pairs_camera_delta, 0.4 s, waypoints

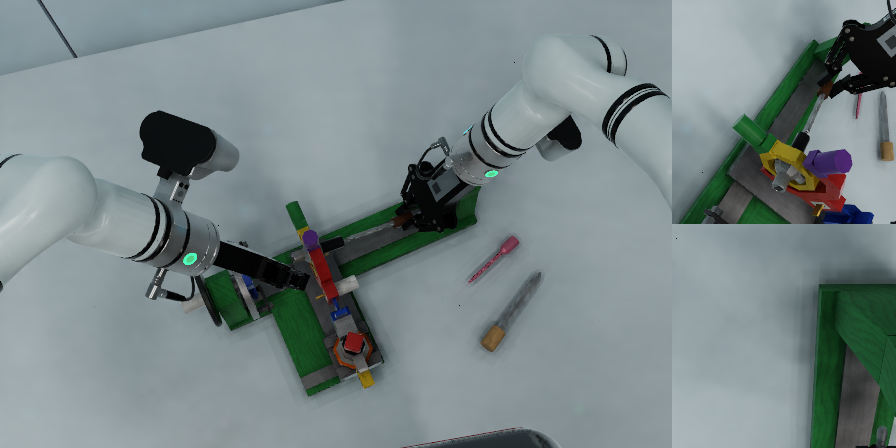R 90 -10 1035, -42 41 81, 39 89 -25, 13. L -52 55 898, 55 25 80, 75 27 -61, 25. Camera 1063, 0 -27 -96

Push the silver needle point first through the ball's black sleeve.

R: position x=-5 y=+1 z=-2 rotation rx=+0.3 ry=+0.2 rz=+0.0 grip=-13 | L: position x=+0 y=+0 z=+0 rotation rx=+0.0 ry=+0.0 rz=+0.0 grip=-1
